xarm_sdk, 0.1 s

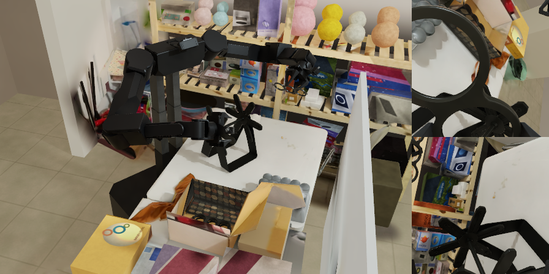R 601 -93 382, -2 93 -37, 40 -34 -85, 84. L 546 321 408, 23 -82 -52, -32 -57 76, 54. Base. Camera 1570 -962 1233, -65 51 -56, 62 79 0
right.set_servo_cartesian([600.8, -92.8, 381.6, -113.7, -21.2, 10.3])
right.set_gripper_position(711)
left.set_servo_cartesian([545.5, 320.7, 407.6, 124.5, -23.4, 0.7])
left.set_gripper_position(460)
base.move(0.0, 0.0, 0.0)

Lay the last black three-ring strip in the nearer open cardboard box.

right.set_servo_cartesian([598.5, -67.9, 399.7, -105.5, -22.3, 6.9])
right.set_gripper_position(719)
left.set_servo_cartesian([572.5, 273.4, 428.7, 118.5, -29.5, -3.5])
left.set_gripper_position(342)
